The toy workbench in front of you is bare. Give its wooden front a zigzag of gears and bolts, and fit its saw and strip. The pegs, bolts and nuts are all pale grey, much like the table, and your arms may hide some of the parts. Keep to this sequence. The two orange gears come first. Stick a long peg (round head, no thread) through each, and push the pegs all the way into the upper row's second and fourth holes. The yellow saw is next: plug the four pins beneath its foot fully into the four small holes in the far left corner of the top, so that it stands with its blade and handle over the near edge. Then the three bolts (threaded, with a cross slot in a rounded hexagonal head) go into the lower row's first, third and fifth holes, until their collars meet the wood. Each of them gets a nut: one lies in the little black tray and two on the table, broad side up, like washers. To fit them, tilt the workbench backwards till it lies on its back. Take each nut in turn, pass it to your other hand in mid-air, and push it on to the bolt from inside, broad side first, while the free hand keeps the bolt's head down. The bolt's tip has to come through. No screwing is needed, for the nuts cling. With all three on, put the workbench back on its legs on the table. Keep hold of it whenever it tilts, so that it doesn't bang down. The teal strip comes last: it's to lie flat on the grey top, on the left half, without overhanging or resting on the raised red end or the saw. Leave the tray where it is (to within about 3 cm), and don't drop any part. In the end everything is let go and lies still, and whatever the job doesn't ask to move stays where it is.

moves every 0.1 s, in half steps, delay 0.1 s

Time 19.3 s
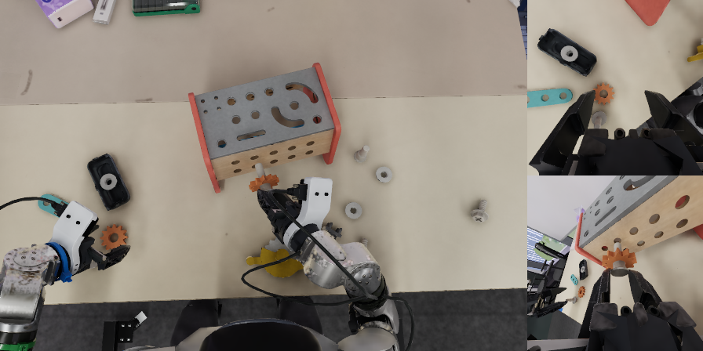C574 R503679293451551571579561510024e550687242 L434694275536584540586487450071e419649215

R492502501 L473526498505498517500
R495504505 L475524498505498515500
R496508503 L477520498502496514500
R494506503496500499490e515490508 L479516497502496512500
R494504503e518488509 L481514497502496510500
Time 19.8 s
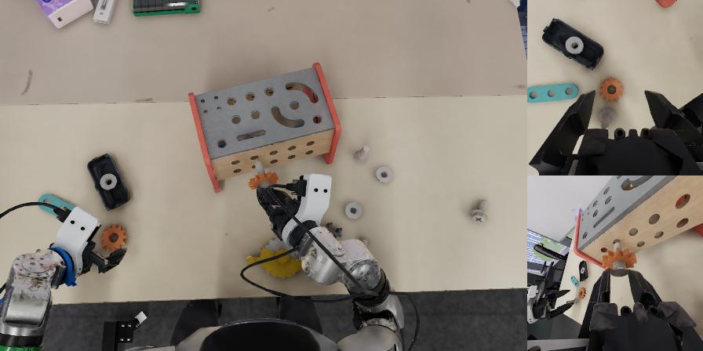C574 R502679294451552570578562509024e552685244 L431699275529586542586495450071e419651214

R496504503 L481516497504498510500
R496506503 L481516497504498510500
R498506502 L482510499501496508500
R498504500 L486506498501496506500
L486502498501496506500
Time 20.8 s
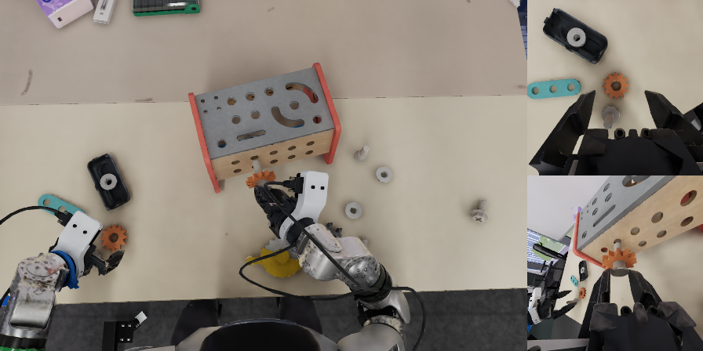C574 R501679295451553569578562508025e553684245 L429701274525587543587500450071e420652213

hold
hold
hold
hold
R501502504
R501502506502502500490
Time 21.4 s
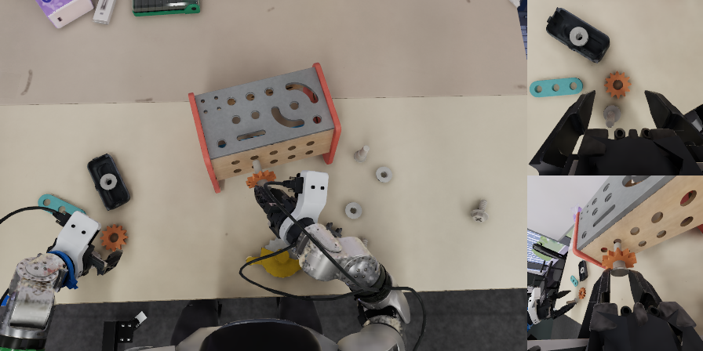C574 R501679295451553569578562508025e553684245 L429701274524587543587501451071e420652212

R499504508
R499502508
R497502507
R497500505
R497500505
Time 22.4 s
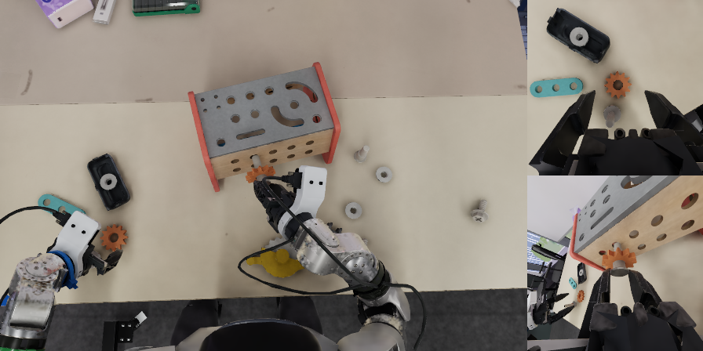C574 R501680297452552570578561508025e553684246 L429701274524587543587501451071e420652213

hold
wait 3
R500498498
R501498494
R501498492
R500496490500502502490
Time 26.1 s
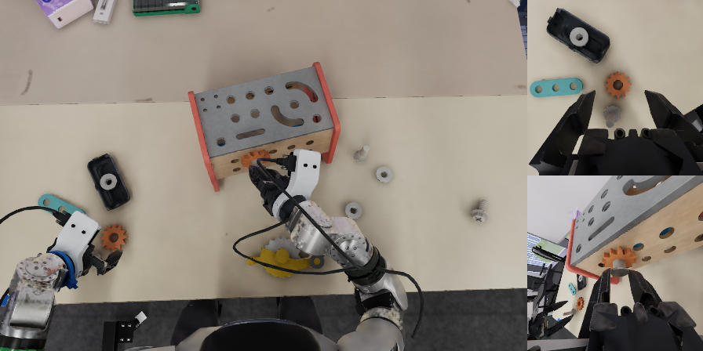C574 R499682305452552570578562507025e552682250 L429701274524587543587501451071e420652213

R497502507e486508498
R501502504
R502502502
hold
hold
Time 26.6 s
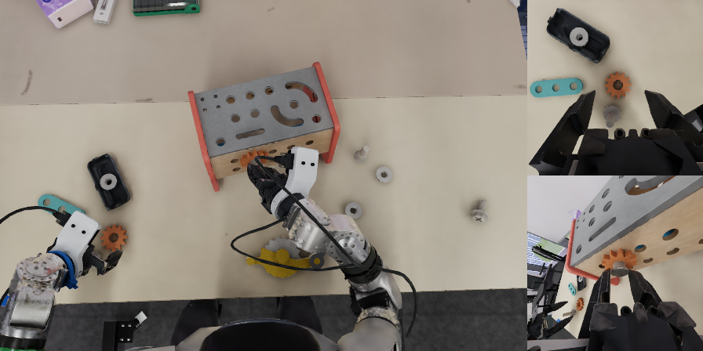C574 R498682305451552570578562508025e550683250 L429701274524587543587501451071e420652213

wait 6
R502500502500500500515
R502500502500500500515
R502500500500500500512
hold
hold
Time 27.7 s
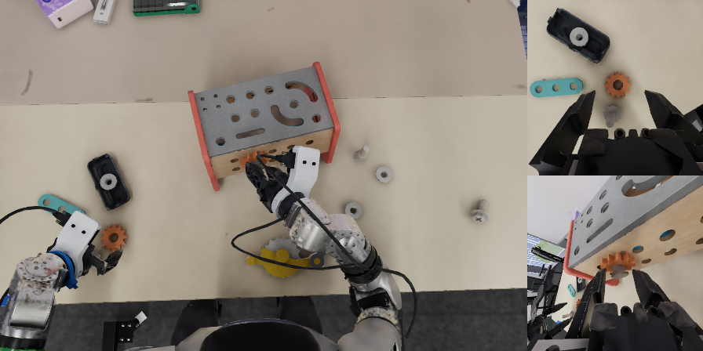C574 R499682306452552570578562507038e550683250 L429701274524587543587501451071e420652213

R498498498
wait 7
R504496477
R511492456
R537492452509502492500
R561492464520504487500
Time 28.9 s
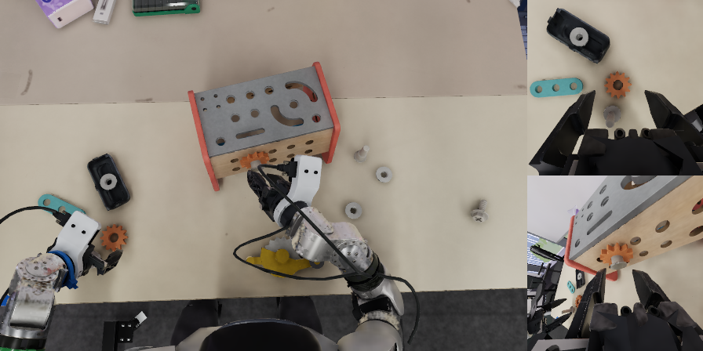C574 R501682300453552571579561508038e553684245 L429701274524587543587501451071e420652213

R553494479518504487500
R556494493524504484500
R567498501529506481500
R559502503523506482500
R560500511525506482500
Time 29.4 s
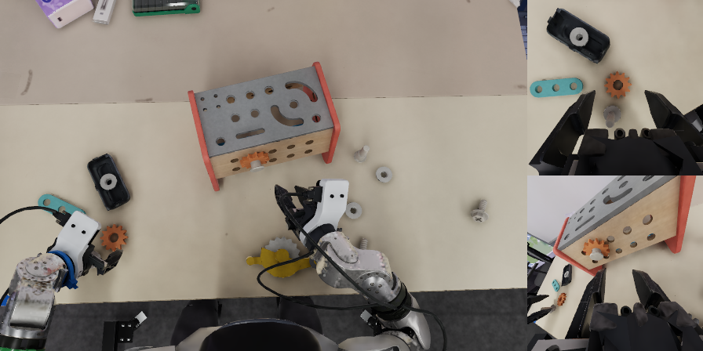C574 R515683296461546580586548514038e561683234 L429701274524587543587501451071e420652213

R567504514529506479500
R560508511523506482500
R562506518525506482500
R569510525527506479500
R567516524523510480500
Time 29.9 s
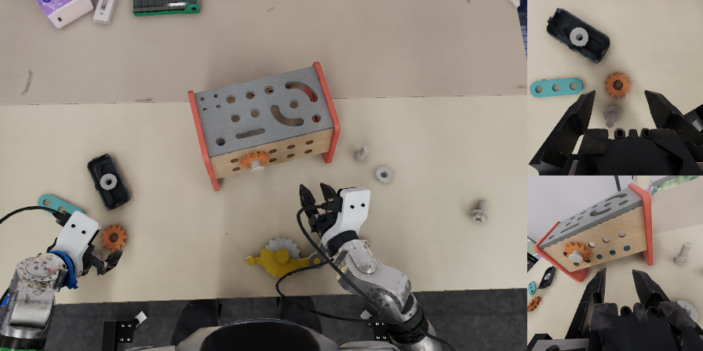C574 R525685298466537586591536520038e565681224 L429701274524587543587501451071e420652213

R568518530525508480500
R568522534525508480500
R568526532523508480500
R564528532523508482500
R560528533521506482500
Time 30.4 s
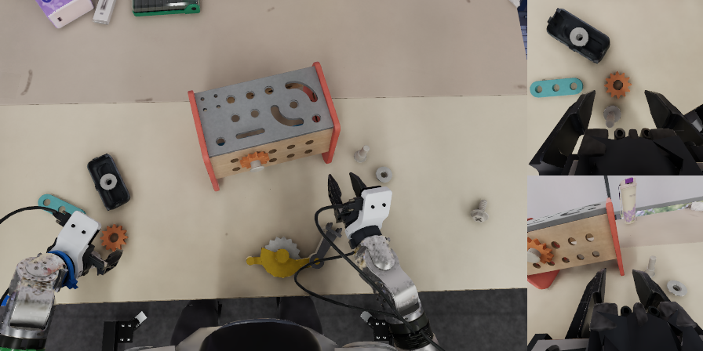C574 R540691305475524594596518521038e565680219 L429701274524587543587501451071e420652213

R555528530520506483500
R544522523516504485500
R537518518513504490500
R531514515511504490500
R526512512509504492500
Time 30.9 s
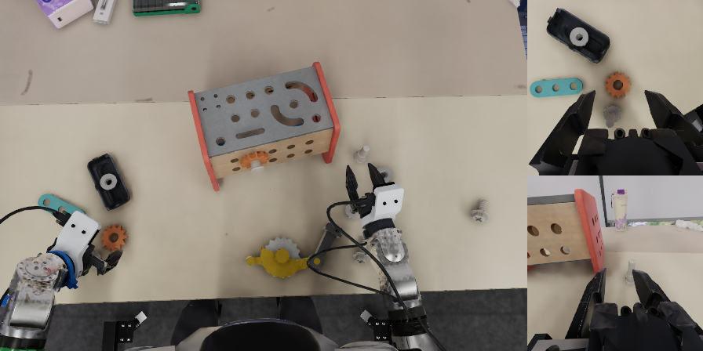C574 R548695310479517596598508520038e563682220 L429701274524587543587501451071e420652213

R522510509507504493500
R520508509507504495500
R517506507507502495500
R517508507507502495500
R517508505505502495500
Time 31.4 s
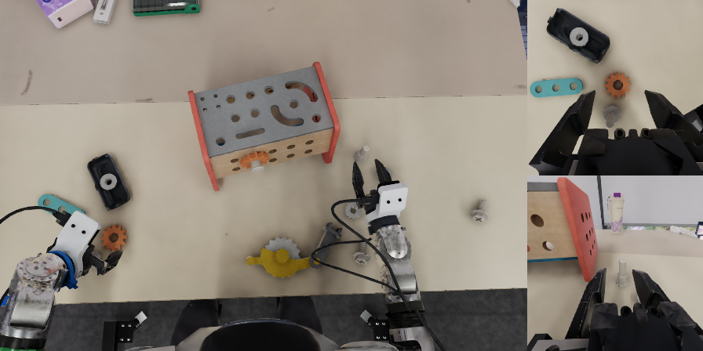C574 R552698313481512597598503519038e562683223 L429701274524587543587501451071e420652213

R515504504504502497500
R508502501
R506498501
R506496501
R504498499
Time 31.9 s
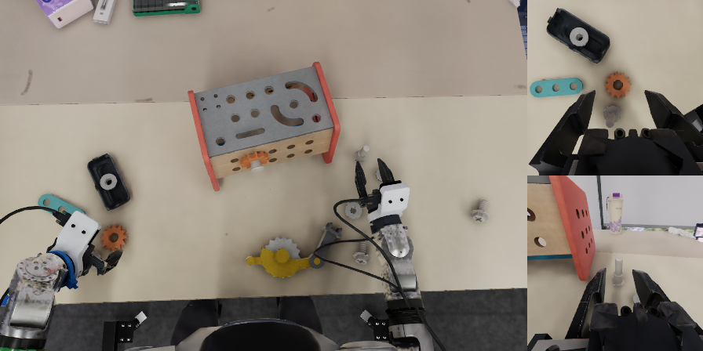C574 R553699313481511598598502519038e562683223 L429701274524587543587501451071e420652213

R506498499
R506498499
R504500499
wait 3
R498504511
R495508521
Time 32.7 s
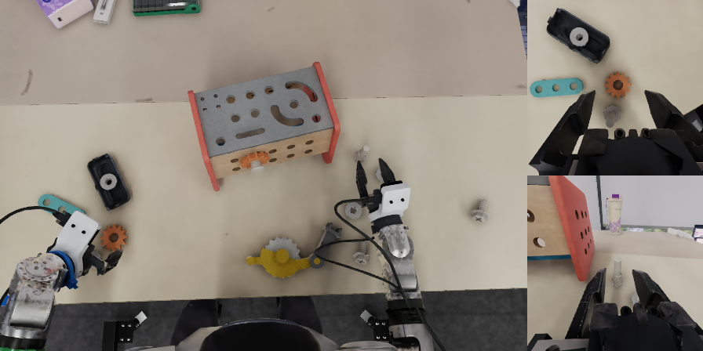C574 R553698314482511598598501518038e562683224 L429701274524587543587501451071e420652213

R494510523
R493512519
R494510513
R494508513
R492508513
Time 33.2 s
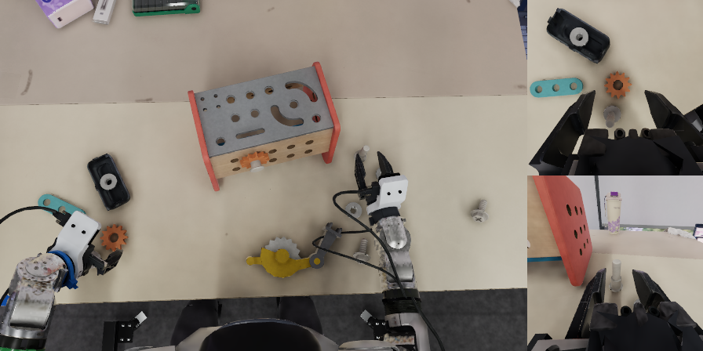C574 R553700318483511598599501517038e560684228 L429701274524587543587501451071e420652213

R492508515
R492506513
R493504509
R493502505
R492500503
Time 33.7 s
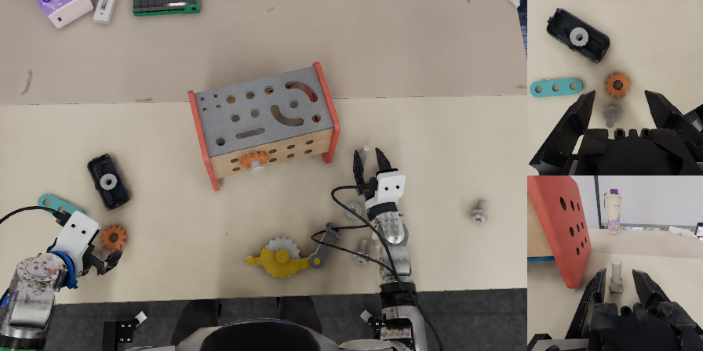C574 R553702320483511598599501517038e560685230 L429701274524587543587501451071e420652213

R492498503
R492498503
R494498501
hold
hold
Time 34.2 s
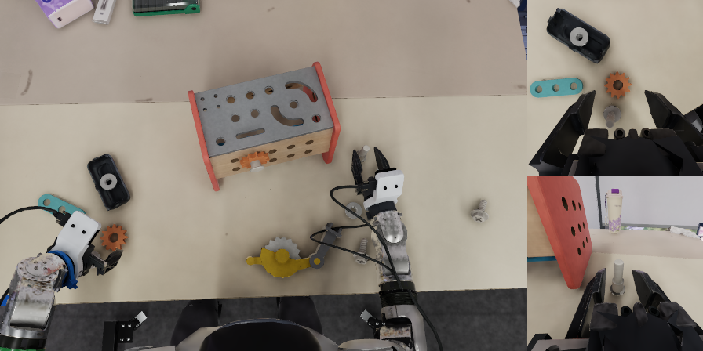C574 R552702320482511598598501518038e559685230 L429701274524587543587501451071e420652213

hold
hold
R500498500500500498470
R500500500500500498470
R502502500500500498483
R504502499
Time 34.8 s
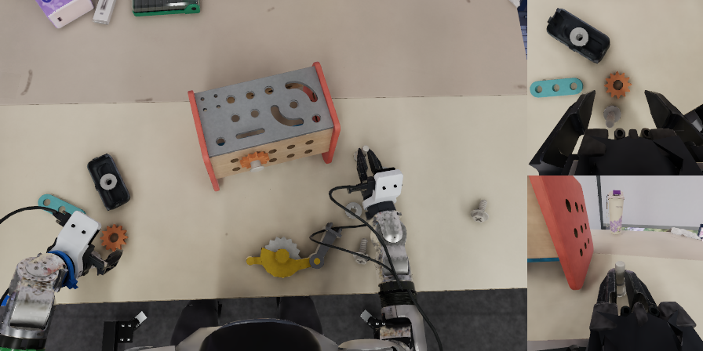C574 R552701320481511598598501519012e559685230 L429701274524587543587501451071e420652213

R504502499
hold
R502502500500500500505
hold
hold
hold
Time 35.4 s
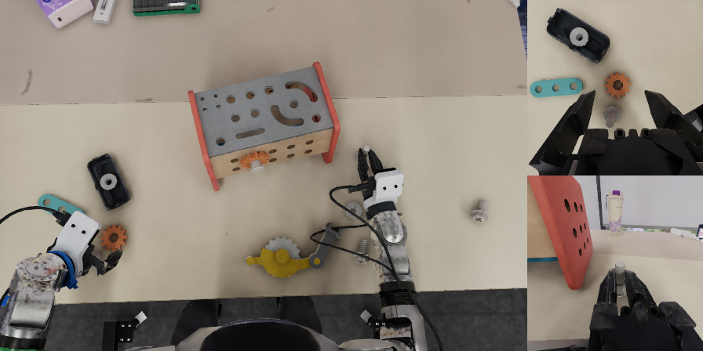C574 R552701320482510598598500518012e560684230 L429701274524587543587501451071e420652213

R502486500496500501500
R504470497494500499500
R509458491480502499500
R514450486470504501500
R517450481460504500500
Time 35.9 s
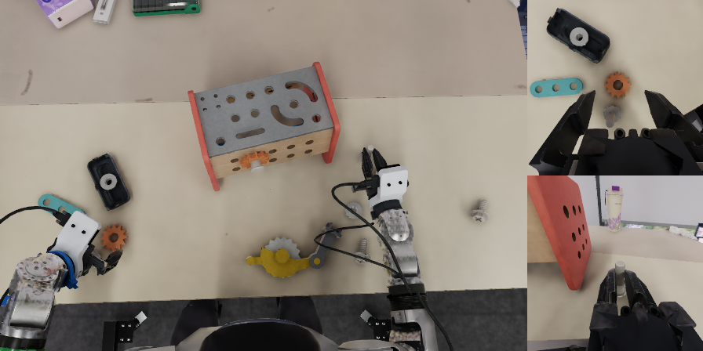C574 R555696319484522596599499517012e565680230 L429701274524587543587501451071e420652213

R517456479458506503500
R517462477456506503500
R517462477456504501500
R521470476456504501500
R520478474456506501500
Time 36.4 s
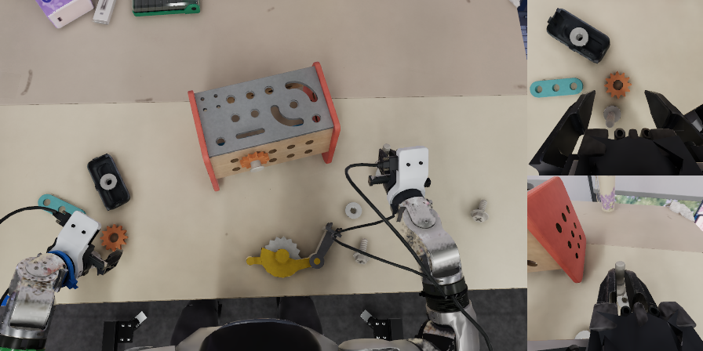C574 R559688314488553584599501513012e574669235 L429701274524587543587501451071e420652213

R524490474456506501500
R524498474454506501500
R526508474454506501500
R524520470451506500500
R524530470451506500500
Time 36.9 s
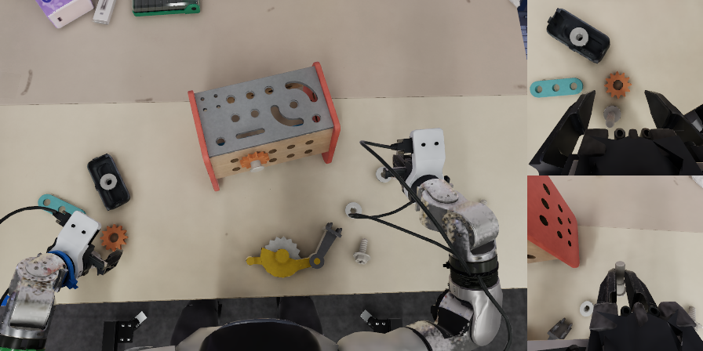C574 R565686310493577563600502509012e576659244 L429701274524587543587501451071e420652213

R524536472453506499500e499452533
R526546472453506499500e497456531
R526552472453506499500
R524560472451506500500
R530558473453508495500
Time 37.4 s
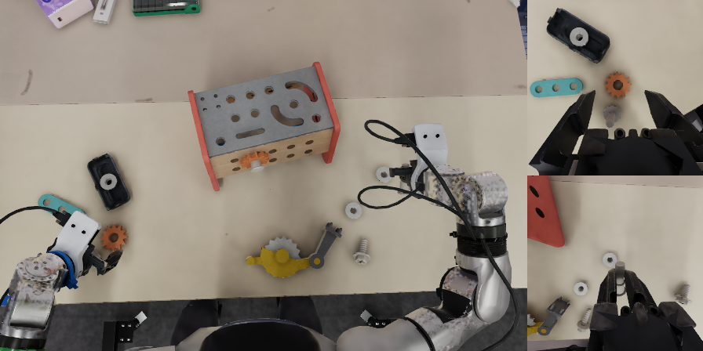C574 R569695305495594533600503505012e574651253 L429701274524587543587501451071e420652213

R532558471455508495500
R530550475461508494500
R525538482473506494500
R519532491485504496500
R510526498494502499500e492494511
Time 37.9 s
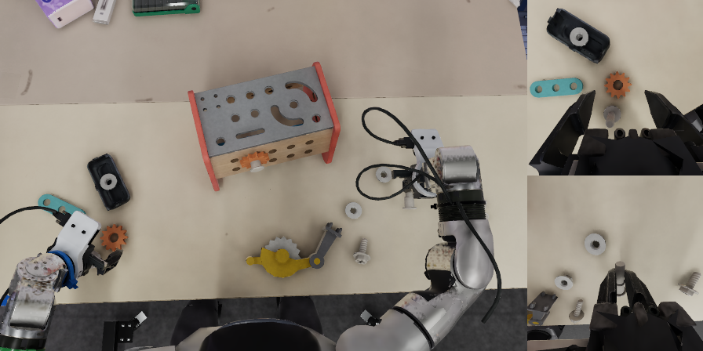C574 R574705299499600507600501501012e569648261 L429701274524587543587501451071e420652213

R505520505e493494509
R497512509
R499512508
R498510511
R496508511
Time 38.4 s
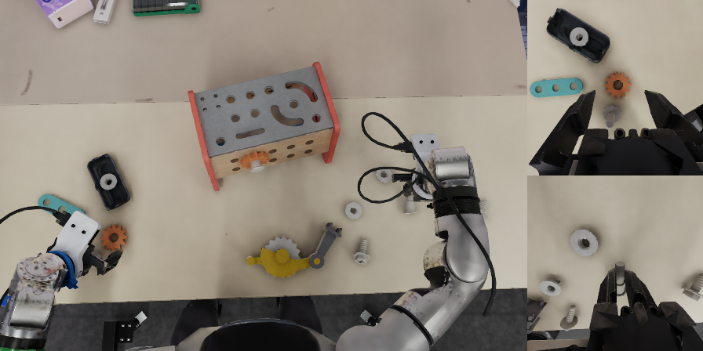C574 R575708299500600506600500501012e568648262 L429701274524587543587501451071e420652213

R496510511
R494514511
R496512511
R497506509
R497502507
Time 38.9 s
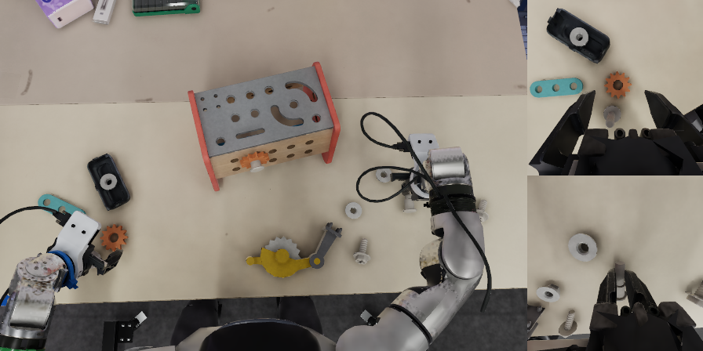C574 R574710300499600506600501501012e567649263 L429701274524587543587501451071e420652213

R495500507
R495500507
R497500507
R497500505
R497498505
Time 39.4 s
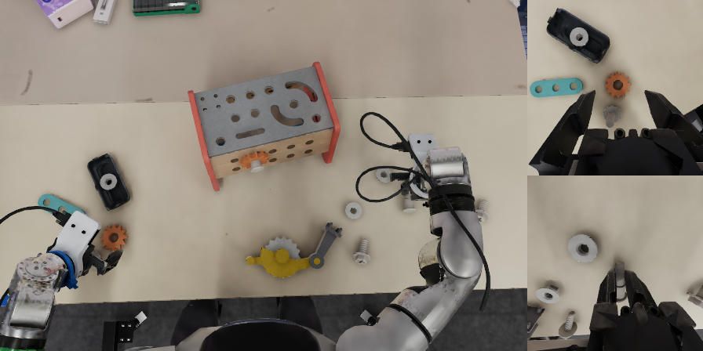C574 R574711300499600506600501501012e567649263 L429701274524587543587501451071e420652213

R497498505
R496498503
hold
hold
hold
